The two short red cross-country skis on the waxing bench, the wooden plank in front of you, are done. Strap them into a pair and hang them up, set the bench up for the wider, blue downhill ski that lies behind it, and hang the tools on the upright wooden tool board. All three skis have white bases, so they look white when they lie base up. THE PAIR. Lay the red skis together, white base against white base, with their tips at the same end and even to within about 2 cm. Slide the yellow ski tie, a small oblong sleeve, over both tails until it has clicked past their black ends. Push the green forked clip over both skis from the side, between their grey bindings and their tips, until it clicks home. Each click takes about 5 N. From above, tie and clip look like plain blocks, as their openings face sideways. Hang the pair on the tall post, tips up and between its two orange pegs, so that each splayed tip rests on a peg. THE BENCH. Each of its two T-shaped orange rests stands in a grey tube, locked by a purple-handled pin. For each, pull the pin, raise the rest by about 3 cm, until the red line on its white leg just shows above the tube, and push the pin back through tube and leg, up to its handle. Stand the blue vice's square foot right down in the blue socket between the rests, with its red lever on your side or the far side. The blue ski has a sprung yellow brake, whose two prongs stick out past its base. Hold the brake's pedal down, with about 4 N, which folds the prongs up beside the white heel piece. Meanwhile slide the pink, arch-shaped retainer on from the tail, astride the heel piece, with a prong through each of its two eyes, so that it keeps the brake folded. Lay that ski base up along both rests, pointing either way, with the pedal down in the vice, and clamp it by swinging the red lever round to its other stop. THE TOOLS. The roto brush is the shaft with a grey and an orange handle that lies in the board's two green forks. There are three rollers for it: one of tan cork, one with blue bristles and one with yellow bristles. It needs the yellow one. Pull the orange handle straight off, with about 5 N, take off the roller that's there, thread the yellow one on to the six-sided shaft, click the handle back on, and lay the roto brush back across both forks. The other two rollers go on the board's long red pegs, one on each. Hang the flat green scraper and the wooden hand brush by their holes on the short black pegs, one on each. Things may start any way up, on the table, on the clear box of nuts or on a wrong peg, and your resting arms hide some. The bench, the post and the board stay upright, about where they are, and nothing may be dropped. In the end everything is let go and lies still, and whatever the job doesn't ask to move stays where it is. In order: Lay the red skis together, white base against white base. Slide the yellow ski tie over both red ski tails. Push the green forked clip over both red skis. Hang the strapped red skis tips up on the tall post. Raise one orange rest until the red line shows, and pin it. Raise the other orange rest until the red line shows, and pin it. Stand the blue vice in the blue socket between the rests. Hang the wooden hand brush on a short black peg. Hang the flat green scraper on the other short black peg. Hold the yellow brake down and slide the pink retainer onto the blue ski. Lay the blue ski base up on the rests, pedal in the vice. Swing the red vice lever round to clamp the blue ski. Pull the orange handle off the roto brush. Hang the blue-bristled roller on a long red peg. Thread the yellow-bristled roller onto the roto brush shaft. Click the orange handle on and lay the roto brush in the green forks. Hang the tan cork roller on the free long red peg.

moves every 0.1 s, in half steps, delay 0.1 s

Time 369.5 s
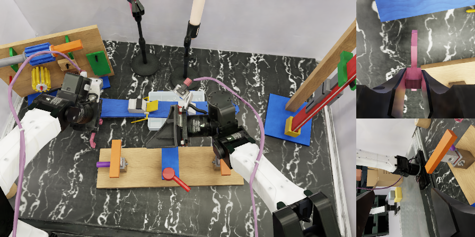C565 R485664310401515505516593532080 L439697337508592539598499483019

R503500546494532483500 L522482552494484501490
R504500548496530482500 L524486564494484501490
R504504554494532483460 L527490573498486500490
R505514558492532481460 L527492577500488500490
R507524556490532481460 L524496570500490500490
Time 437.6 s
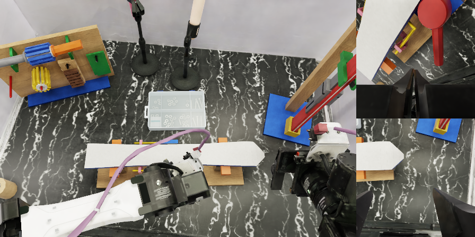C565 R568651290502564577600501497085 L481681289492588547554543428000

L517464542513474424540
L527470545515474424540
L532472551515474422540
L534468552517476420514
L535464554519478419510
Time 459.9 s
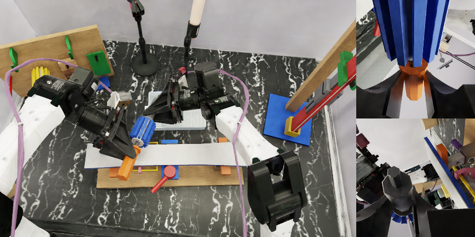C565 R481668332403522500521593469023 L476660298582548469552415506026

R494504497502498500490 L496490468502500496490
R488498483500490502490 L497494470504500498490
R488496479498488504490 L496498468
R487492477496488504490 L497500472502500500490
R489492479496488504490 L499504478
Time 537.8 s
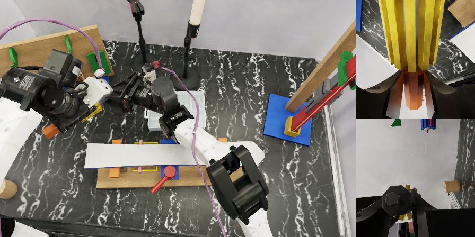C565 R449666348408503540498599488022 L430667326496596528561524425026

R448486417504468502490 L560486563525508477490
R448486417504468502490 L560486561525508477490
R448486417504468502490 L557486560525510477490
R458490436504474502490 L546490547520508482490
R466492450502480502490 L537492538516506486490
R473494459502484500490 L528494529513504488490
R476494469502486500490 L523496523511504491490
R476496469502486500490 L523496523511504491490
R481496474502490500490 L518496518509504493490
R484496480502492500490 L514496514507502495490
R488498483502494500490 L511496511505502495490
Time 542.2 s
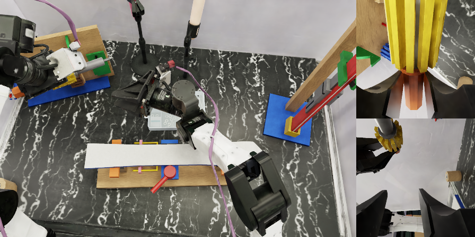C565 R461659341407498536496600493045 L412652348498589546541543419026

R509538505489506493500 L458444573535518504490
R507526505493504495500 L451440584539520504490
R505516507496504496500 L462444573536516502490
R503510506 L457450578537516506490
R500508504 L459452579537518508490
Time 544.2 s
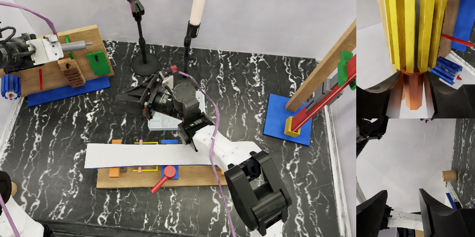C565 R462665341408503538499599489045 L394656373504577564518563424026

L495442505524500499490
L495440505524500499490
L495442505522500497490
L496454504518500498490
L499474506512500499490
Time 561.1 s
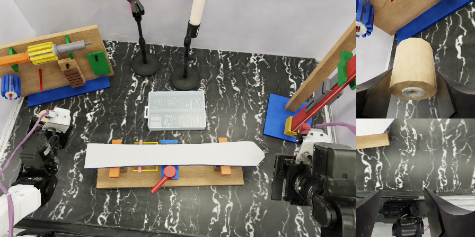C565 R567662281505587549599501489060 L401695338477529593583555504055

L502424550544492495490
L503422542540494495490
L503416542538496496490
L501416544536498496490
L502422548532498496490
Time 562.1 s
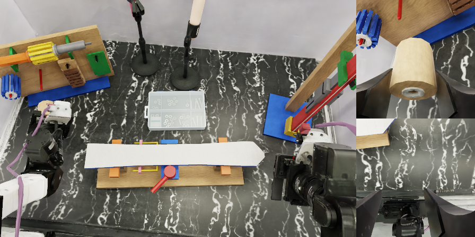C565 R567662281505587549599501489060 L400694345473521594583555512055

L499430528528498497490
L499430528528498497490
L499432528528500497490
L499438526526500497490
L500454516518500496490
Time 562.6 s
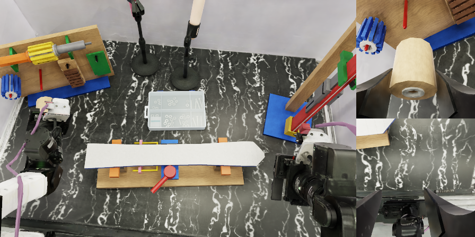C565 R567662281505587549599501489060 L400689347473515595583553515055

L501474508510500497490
L502490502
L502496500
hold
hold
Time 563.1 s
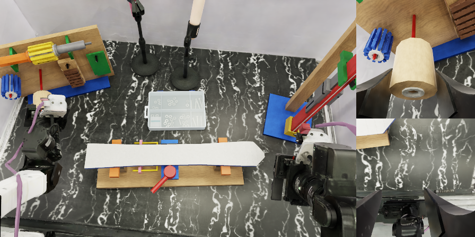C565 R567662281505587549599501489060 L400685349473510596584551519055

L499500506
L495500513502500498490
L492500517502500496490
L492504515
L494510517
L496514517
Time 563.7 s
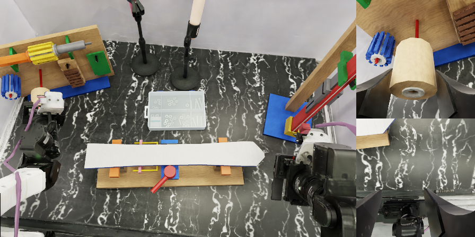C565 R567662281505587549599501489060 L399683351472508596585549520055

L496516521
L496514515
L497512508
L498510504
L498510504
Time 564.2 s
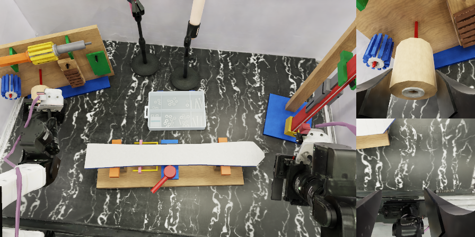C565 R567662281505587549599501489060 L398684353473509596585549520055

L498510502
L498510502
L500508500
hold
hold
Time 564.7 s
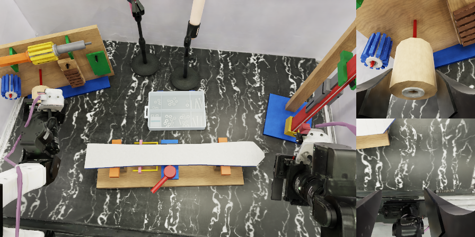C565 R567662281505587549599501489060 L398685354473510596585549519055

hold
hold
L500502500502498496490
L498504500501498494490
L498504500
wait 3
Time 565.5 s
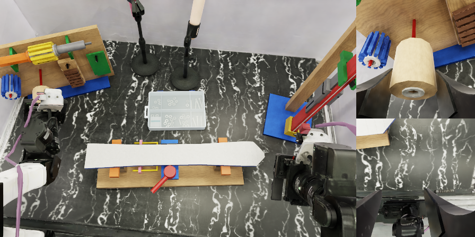C565 R567662281505587549599501489060 L398686354473510596586547520055

L495500505
L493500511502498498490
L493500513
L496500515
L496498517
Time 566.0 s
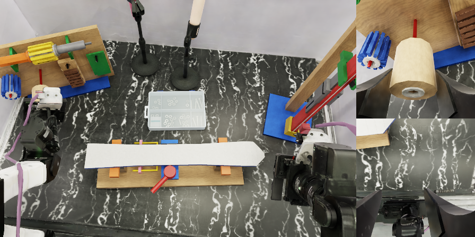C565 R567662281505587549599501489060 L397686355472510595586546521055

L496498519
L498498514
L498500514
L498500514
L498500518
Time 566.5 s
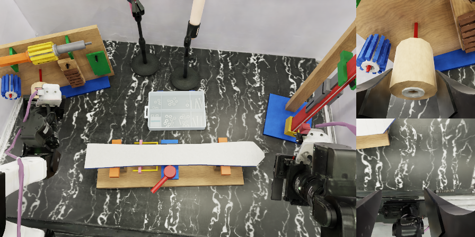C565 R567662281505587549599501489060 L396686358471509595586546521055

L498500514
L498500514
L498500514
L498500518
L500502514
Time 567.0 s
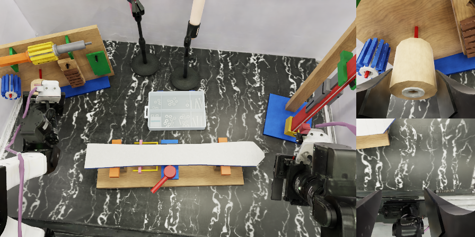C565 R567662281505587549599501489060 L396686361471509595586546522055

L500502514
L498500514
L496500519
L498500514
L500502514
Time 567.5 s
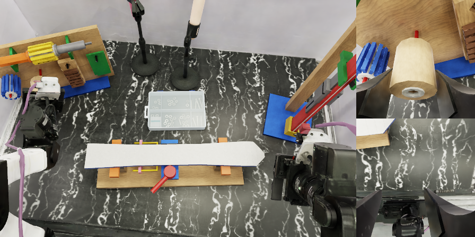C565 R567662281505587549599501489060 L395687364471509595586545522055

L500502514
L498502516
L497504512
L497504512
L498504514
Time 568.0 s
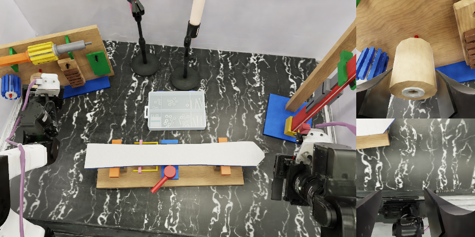C565 R567662281505587549599501489060 L394687366471509595586545522055

L496504519
L498506514
L497506512
L497506512
L496504517
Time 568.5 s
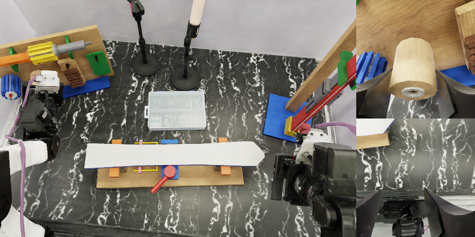C565 R567662281505587549599501489060 L393687369471508595587545522055

L498504514
L498504514
L496504515
L496506517
L498504514
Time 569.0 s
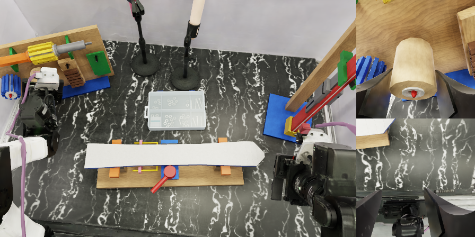C565 R567662281505587549599501489060 L393687372471508595587545522055

L499504508
L500504502
hold
hold
hold
hold
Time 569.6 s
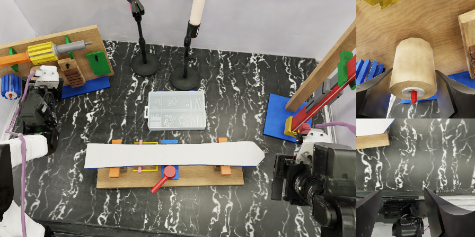C565 R567662281505587549599501489060 L392687373472508596587545522055

hold
hold
hold
hold
hold
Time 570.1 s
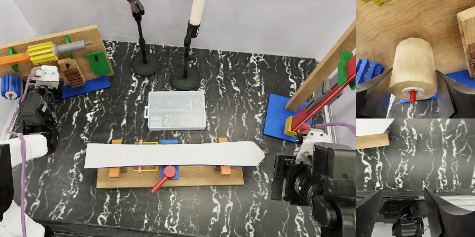C565 R567662281505587549599501489060 L392688373472510596587545521055

hold
hold
L500498500500500500524
L500498500500500500524
L500498500500500500523
hold
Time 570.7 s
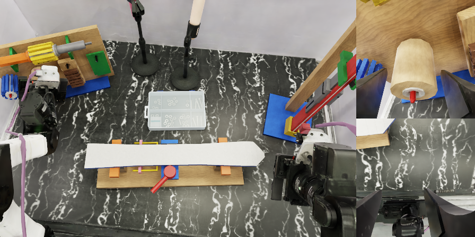C565 R567662281505587549599501489060 L392688373472510596587546521076

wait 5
L501498492
L504498485
L510496465
L516496446
L523500419
L527500406
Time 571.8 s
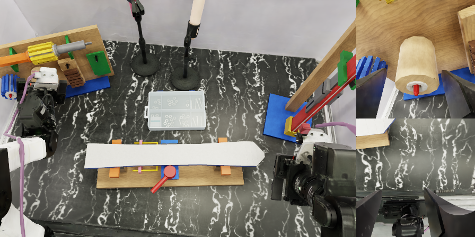C565 R567662281505587549599501489060 L393686370472509596587546521077

L529502418
L529500418
L526502414502496498500
L526508408
L526506408
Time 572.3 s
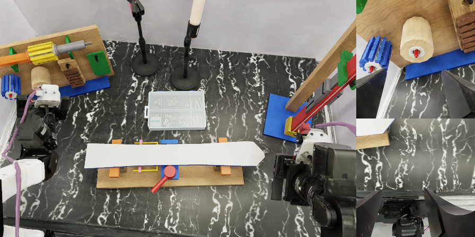C565 R567662281505587549599501489060 L398684355473509596587546520077

L520506417
L517516423498494496500
L514526434494494497500
L510534446492496497500
L507538453490496497500
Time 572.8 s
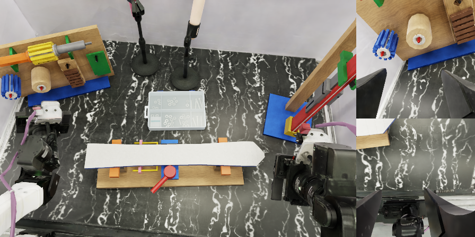C565 R567662281505587549599501489060 L402679343473504596587545522077

L505540457490496497500
L506538461490496497500
L506536463490496497500
L506536463490496497500
L506538463490498497500
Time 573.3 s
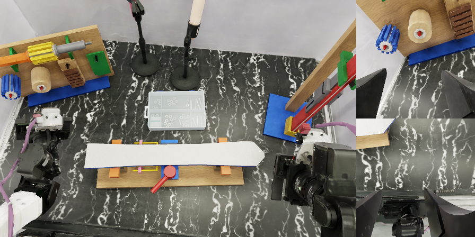C565 R567662281505587549599501489060 L403679338472504596586545523077

L506540465490498499500
L503542471490498499500
L501542478488498499500
L500540482490498499500
L500538484490498499500
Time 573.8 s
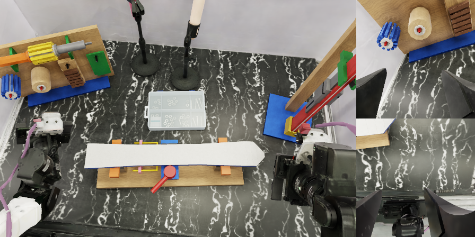C565 R567662281505587549599501489060 L404679335472504596586545523077

L500536484490498499500
L500536484490498499500
L500532486492498499500
L501520492
L500508496
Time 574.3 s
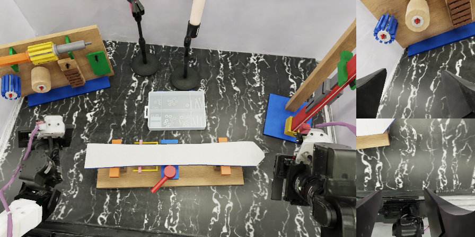C565 R567662281505587549599501489060 L404683333472508596586546522077

hold
hold
hold
hold
hold
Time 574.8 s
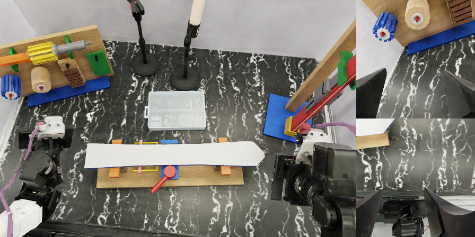C565 R567662281505587549599501489060 L404683333471508595586545522077

hold
hold
hold
hold
hold
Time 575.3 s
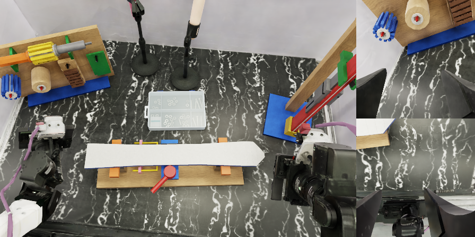C565 R567662281505587549599501489060 L404683333471508595586545522077

hold
hold
hold
hold
hold
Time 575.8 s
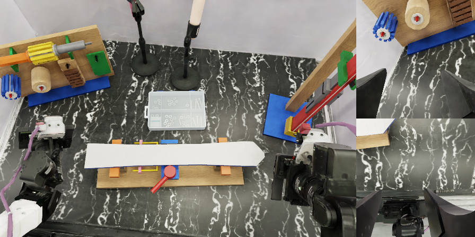C565 R567662281505587549599501489060 L404683333471508595586545522077

done
